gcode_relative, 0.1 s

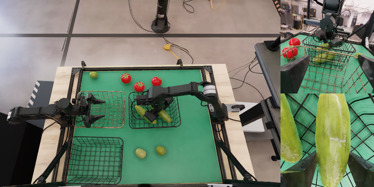R 27 -110 50, -5 -22 -97, 68 -72 13, 45. L 13 216 164, 5 -100 -7, -98 -6 17, 80. Camera -309 12 1033, 43 0 -90, -2 -100 -1

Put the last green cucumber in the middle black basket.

T1 G91 G1 X0.6 Y-0.6 Z-2.1 A0.0 B0.0 C0.0 S23.8
